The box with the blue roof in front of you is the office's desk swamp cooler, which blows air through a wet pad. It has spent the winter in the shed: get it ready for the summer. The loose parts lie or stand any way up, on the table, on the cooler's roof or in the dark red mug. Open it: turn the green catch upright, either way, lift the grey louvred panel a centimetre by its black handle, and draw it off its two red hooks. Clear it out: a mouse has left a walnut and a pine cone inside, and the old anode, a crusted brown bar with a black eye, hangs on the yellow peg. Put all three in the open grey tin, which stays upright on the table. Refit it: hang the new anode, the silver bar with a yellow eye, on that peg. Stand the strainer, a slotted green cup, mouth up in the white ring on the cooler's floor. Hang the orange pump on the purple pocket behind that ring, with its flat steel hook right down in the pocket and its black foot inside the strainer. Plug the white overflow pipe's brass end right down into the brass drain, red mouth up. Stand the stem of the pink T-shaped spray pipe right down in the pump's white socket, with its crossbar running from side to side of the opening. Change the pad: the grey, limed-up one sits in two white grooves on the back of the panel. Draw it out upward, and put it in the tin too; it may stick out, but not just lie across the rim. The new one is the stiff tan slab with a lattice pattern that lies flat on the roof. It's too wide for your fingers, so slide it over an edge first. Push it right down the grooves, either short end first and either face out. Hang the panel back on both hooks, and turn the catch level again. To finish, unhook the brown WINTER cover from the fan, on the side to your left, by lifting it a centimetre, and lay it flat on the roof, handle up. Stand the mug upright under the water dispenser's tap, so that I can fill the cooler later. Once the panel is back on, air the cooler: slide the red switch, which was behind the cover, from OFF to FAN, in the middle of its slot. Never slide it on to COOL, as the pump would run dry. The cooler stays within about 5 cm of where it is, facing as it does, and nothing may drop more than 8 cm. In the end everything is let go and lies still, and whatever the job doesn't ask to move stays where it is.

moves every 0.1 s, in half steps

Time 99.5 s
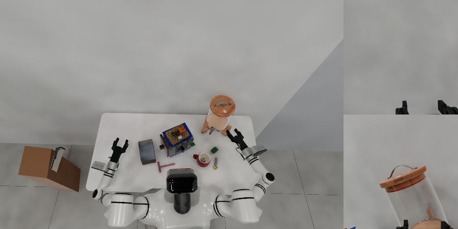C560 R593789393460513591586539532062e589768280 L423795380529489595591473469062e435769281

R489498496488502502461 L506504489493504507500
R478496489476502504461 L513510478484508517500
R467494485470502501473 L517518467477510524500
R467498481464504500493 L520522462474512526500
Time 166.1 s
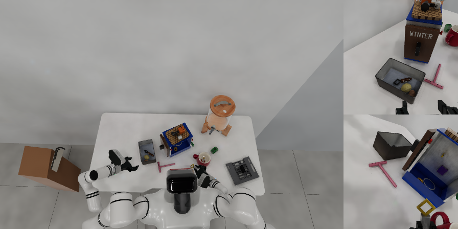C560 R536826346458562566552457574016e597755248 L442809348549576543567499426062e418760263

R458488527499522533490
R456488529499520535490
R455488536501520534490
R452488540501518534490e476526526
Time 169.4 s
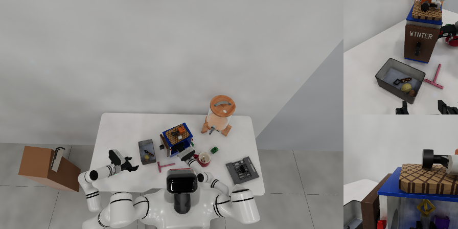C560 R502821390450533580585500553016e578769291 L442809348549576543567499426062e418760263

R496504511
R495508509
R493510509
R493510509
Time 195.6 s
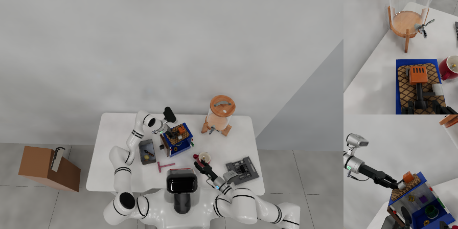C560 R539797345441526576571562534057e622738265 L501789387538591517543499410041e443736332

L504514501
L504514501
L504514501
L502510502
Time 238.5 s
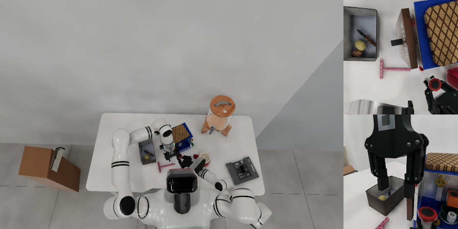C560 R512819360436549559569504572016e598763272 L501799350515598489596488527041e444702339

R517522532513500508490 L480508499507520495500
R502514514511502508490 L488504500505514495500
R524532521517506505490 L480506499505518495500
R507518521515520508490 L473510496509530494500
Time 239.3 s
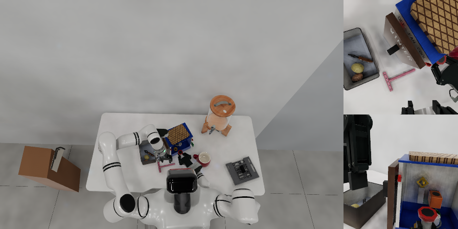C560 R512825369453535581585496552016e588768274 L491803347520598493597480484041e429705335

R468500556497520507490 L475510494509524494500
R472498563498514502490 L477508496508522497500
R468514554500508502490 L475510496510526496500
R473532547e470504580 L471512495512532496500
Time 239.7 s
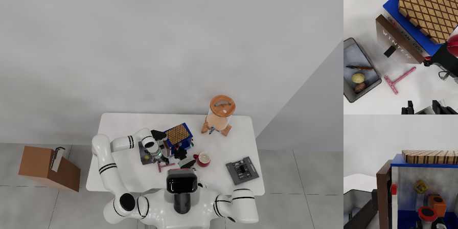C560 R507828380460536584590500543016e575771278 L486805346522598496590479463041e423706332

R484522529 L466514491512532496500
R488498512 L468514491512532496500
R494496501 L468514491514534496500
L468514493514534496500e461516472
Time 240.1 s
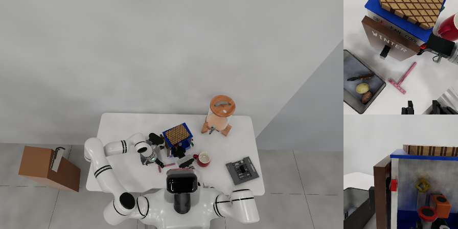C560 R506830383460535585590498544016e574771284 L480808344524597499577481439041e416707327

Re508498515 L468514493512534496500e463516471
Re511496518 L468516493512532498500
L470516493514532498500
L470516491512534498500
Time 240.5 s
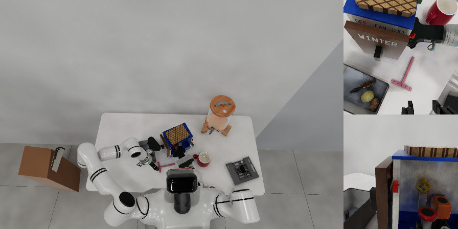C560 R505829383460535585590498544016e575771286 L474811342525597501557486419041e409709322

L468514493512532498500
L471514495512530498500
Re511496520 L481510497508518499500
Re512496522 L484508499506514499500
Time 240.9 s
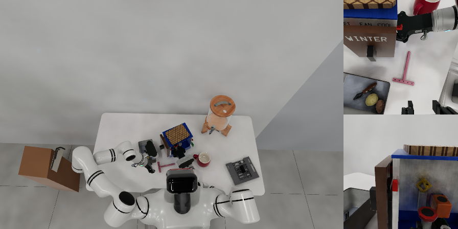C560 R505829383460535585590499544016e575770288 L469814341527596503541492409041e405709318

L486508498508520499500
L483510497506518501500
L488506498504514501500
L490506500504512499500e490510485
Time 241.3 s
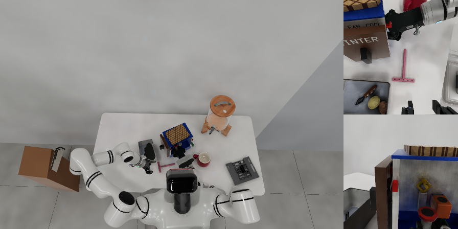C560 R505829383460535584590498544016e576770289 L467815341527596504528496404041e403709316

Re509494521 L488506498506512499500e487510482
Re510494523 L485508496506514499500
L491506497504510499500
L494502501
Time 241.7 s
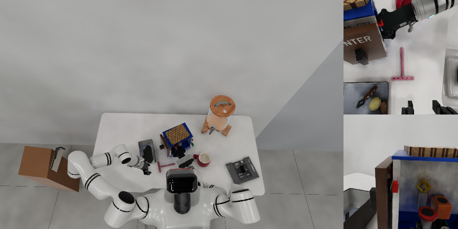C560 R505829383459535585590498544016e577769291 L464816340528596504521498402041e401711313

hold
hold
hold
hold
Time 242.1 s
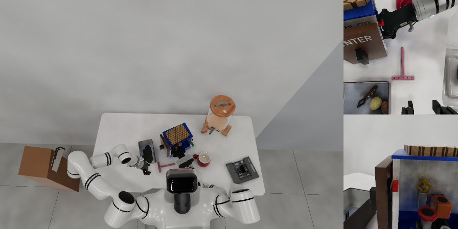C560 R505829383460535584590498544016e577769291 L464816340528596505521499402041e401710313

hold
hold
hold
R502506500
R504512499500502502490
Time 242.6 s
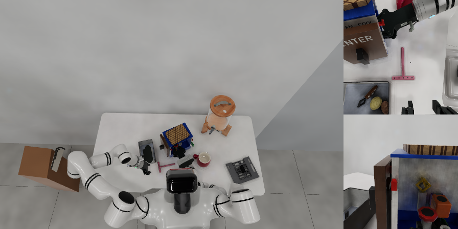C560 R506830383460535585590499543016e577769292 L464816340528596505521499402041e401710313

R502516500
R496514499
R496512499
R500514498e495496517
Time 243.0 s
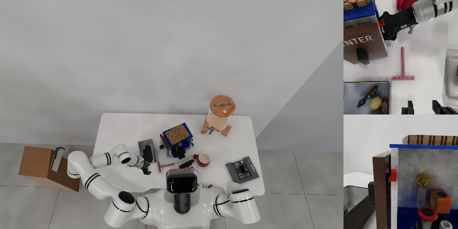C560 R505832383460534585590499543016e575769293 L464816340528596505521499402041e401710313

R500516498e493496517
R500516498
R502510498
R502506498
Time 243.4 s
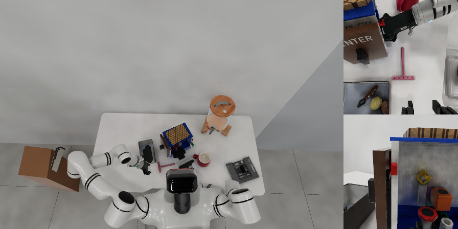C560 R505834383460534585590499543016e573769295 L464816340528596505521499402041e401710313

R502504498
R502504498
R502504498
R502506498
R502504498
R502504498
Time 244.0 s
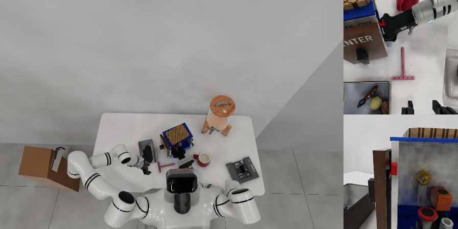C560 R505834383460534585590499543016e573769295 L464816340528596505521499402041e401711313

R502504498
R502504498
R502504498
R502504500
R502504500
R500504498498500500514 L520518513500500500478
R500504498498500500511 L541536528500500500478
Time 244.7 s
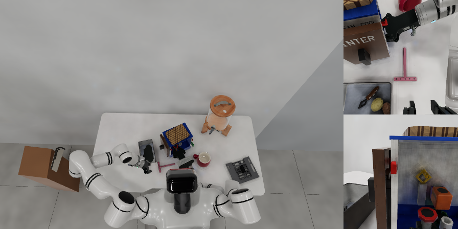C560 R506835383460535585590499543021e573769295 L466818343528596505522499402028e403713315

R500502500500500500509 L539530518500504500486
R498494502 L539530518
R496494503 L543538526
R496494501 L553542530
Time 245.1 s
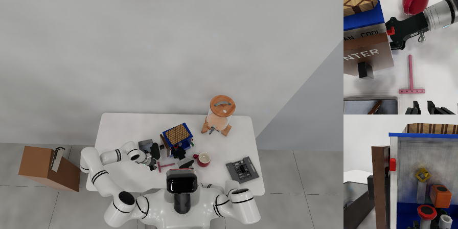C560 R506835383460535585590499543026e574769295 L474825348528596505521499402020e410720321

R498496500 L539526514
R510488476 L532534509
R525480452500498500500 L530554513
R528488457 L530544507e529548503
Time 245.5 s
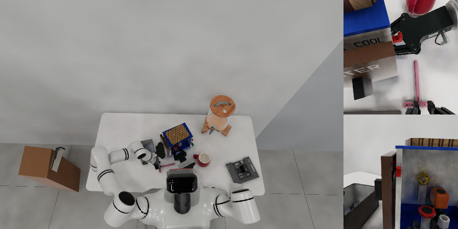C560 R508832377459534585590499544026e580769291 L480834352527596505521499402020e417727325

R532490456500496500500 L518518499e512528498
R530480447502490500500 L506506497
R539478439504488497500
R530484461502494500500e542488461
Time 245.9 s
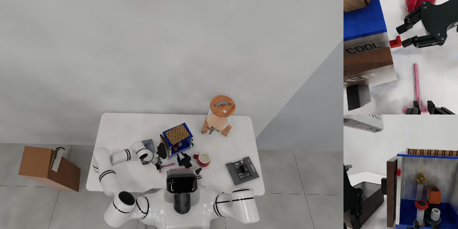C560 R513828367454533582587498550026e591766286 L482835352528596505521499402020e418730324

R533478468508494499500e536488460
R541466465516492497500
R553462461519490495500
R534474472514492498500
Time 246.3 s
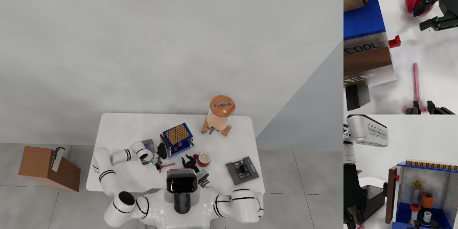C560 R521821361449525583584492554026e599763280 L482835352528596505520499402020e418730324

R534472474515494496500e525486464
R537462468519492493500e529482453
R551460464519494491500
R537472476513496494500
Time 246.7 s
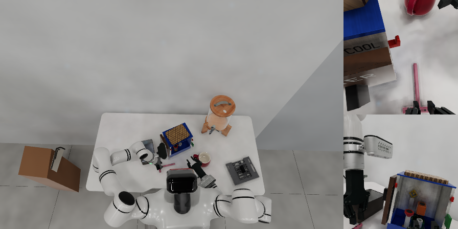C560 R528813355446516583581481556026e605759274 L482835352528596505520499402020e418730324

R532470475513496494500
R535460468519494491500e524474460
R545454463520494489500e529468451
R534472474513496490500
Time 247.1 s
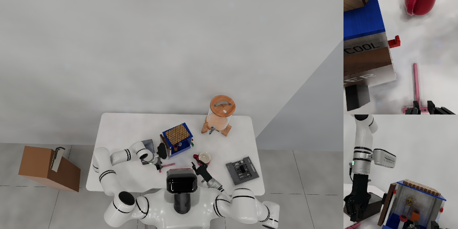C560 R535806349443510582577470557026e609754268 L482835352528596505520499402020e418730324

R533470477513496490500
R536458470518496487500
R545452463520496485500e524460458
R528472473511498490500e512474462
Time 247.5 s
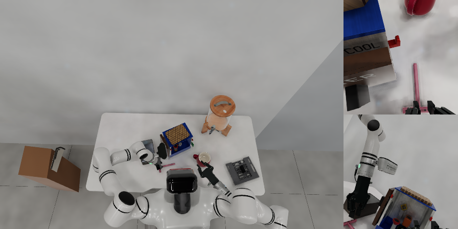C560 R541798343441505581572457555026e614748263 L482835352528596505520499402020e418730324

R533472477511500490500
R534462470514498488500
R538462470514498486500
R530470475512498488500
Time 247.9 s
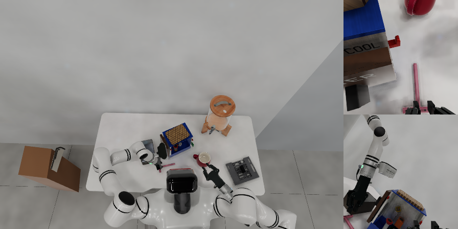C560 R547791338441503580567446551026e617742258 L482835352528596505520499402020e418730324

R525476480509498491500
R520480483507498493500e504478477
R516484485507500493500e500484478
R514488488505500493500
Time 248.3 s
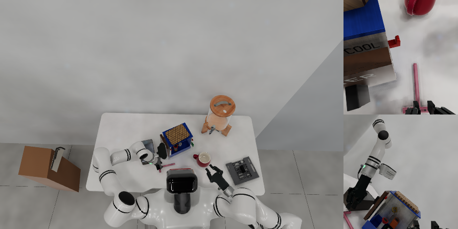C560 R551787335440502580563440549026e618738255 L482835352528596505520499402020e418730324

R511490490504500497500
R511490492504500497500
R511492492503500495500
R511492492503500495500
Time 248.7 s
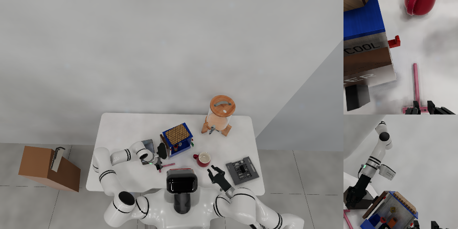C560 R553785333440501580562437547026e619736254 L482835352528596505520499402020e418730324

R507492493504498497500
R506496497
hold
hold
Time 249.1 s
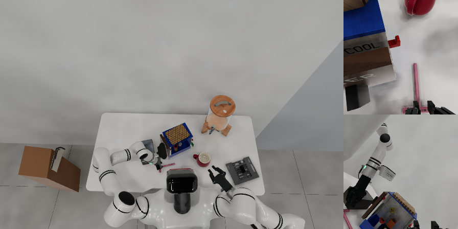C560 R554784332439500579561436547026e619735254 L482835352528596505520499402020e418731325

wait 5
L504516501
L509530503
L510534498498498498500
L505520495
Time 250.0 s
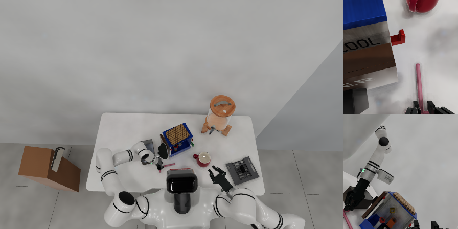C560 R554784332439500579561436547026e619735254 L483840353528596505521499402020e421733325

L505516495
L506518497
L506518497
L506516497
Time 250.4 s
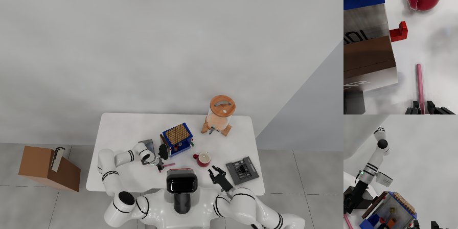C560 R554784332439500579561436547026e619735254 L484843353528596504521498402020e422736324

L506516497
L504516497
L504516497
L501510496e503516491
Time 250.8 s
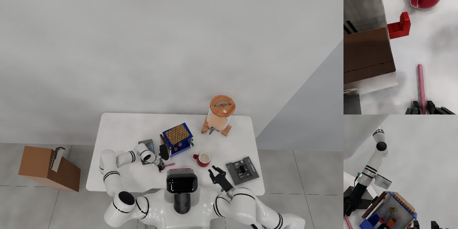C560 R554784332439500579561436547026e619735254 L485845353528596504521498402020e424737324

L501504496e499512492
hold
hold
hold
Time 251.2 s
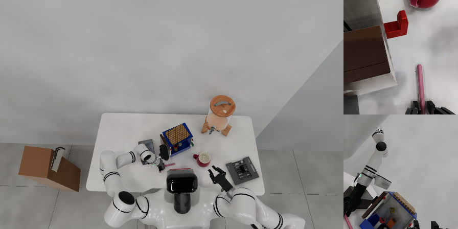C560 R554784332439500579561436547026e619735254 L485846353528596504521498402020e424739323

L500502498500500500480
L500500498500500500480
L500500498500500500490
L500500500500500500492
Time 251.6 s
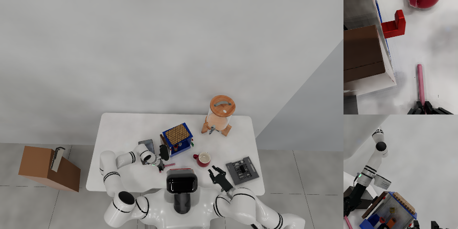C560 R554784332439500579561436547026e619735254 L485846352528596504521498402009e423738323

L498500500500500500492
L498500500500500500492
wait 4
R482500499 L506470499498496498492
R462500500500502500500 L512442496493492495492
R467498499 L511452502495496497492
R486500498 L516466499491486493492
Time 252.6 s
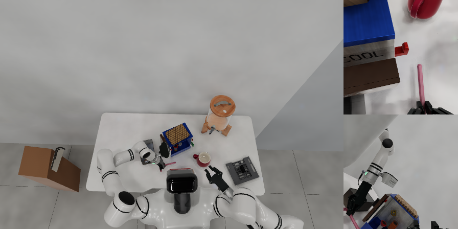C560 R549784332440500580561436546026e618737253 L487838352531595502526493404009e421735324

L531464491482476489492
L539458490477474485492
L539458490477474485492
L539458490476472488492
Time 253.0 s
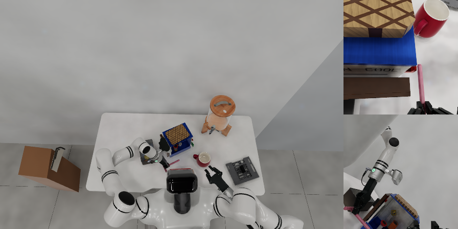C560 R549784332440500580561436546026e618737253 L494830349540591494542475413009e421734325

L539458490476474488492
L541458489476474488492e506508501
L541458487474474488492
L540460484472476488492
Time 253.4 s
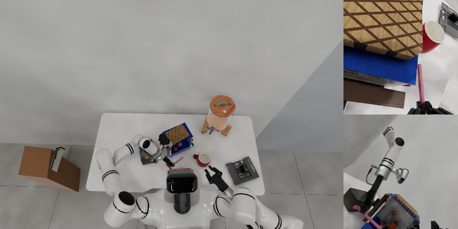C560 R549784332440500580561436546026e618737253 L502821347550585486555456429009e423734325

L540460485472476490492
L543458487472478490492
L543458487470480491492
L543458487470478493492
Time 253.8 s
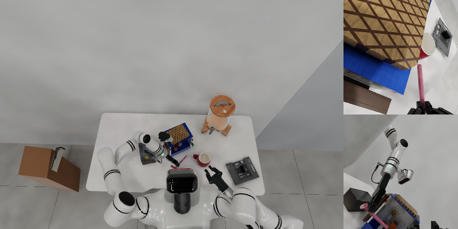C560 R549784332440500580561436546026e618737253 L510813345558578478563440451009e425735327

L544456487470480493492
L543456487468480493492
L543456487468480493492
L542456485468482493492
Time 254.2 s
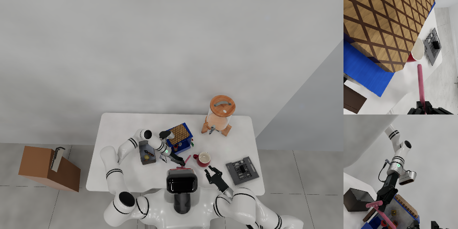C560 R549784332440500580561436546026e618737253 L518804342566570471565428476009e429735329

L542458485467484495492
L542456485467484495492
L544454485467484495492
L542456485467486497492
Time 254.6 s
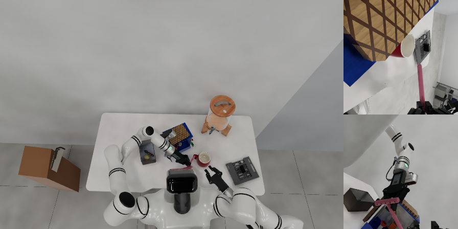C560 R549784332440500580561436546026e618737253 L526796340572560464565424503009e434735330

L542458485465486497492
L542456485465488495492
L540458485467488497492
L527472490480494499492
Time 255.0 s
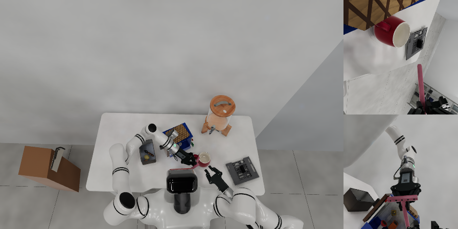C560 R549784332440500580561436546026e618737253 L533788338576550459562427527009e440735332

L521476491484496499492
L521476493480494499492
L525476490480496499492
L519482493484498499492
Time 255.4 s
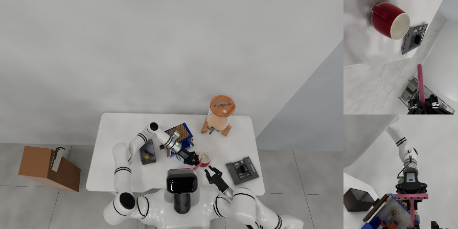C560 R549784332440500580561436546026e618737253 L537784337578544456561431539009e443735333

L517482493488498498492
L513486494490498500492
L513486494492498499492
L511486494490498500492
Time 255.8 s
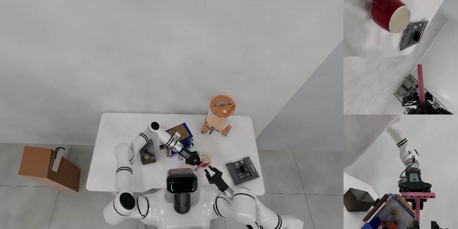C560 R549784332440500580561436546026e618737253 L539781336579541454560434545009e445735333

L513486494490498500492
L509490494492498499492
L506494497
L502498498
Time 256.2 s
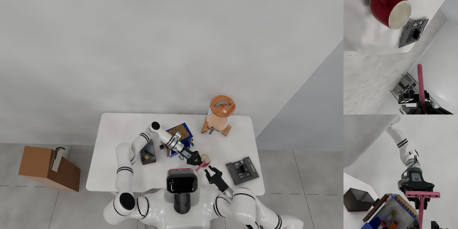C560 R549784332440500580561436546026e618737253 L541780335580538454559436549009e446735333

hold
L502498498
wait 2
R492500513500500498500
R484500525498502498500
R482498527
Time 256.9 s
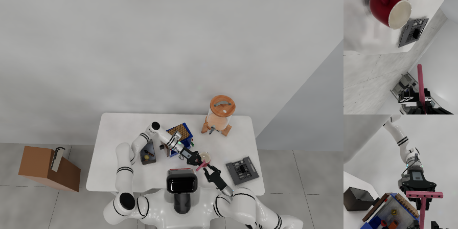C560 R547785335440502580561436547026e618737253 L541780335580538453559436549009e446735333

R485498521498500498500
R490498516
R492498513
R492502513
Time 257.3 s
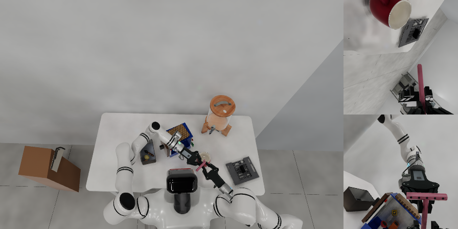C560 R544785338440503580560436547026e618738254 L541780335580538453559436549009e446735333

R492498515
R492498515
R494498511
R495498507
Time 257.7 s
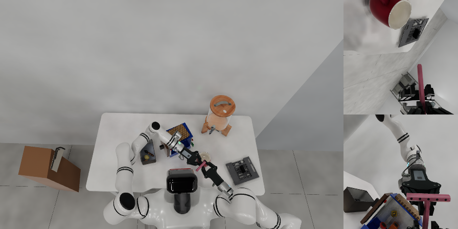C560 R543785340440503580560436547026e617739255 L541780335580538453559436549009e446735333

hold
hold
hold
R500500502502500500475
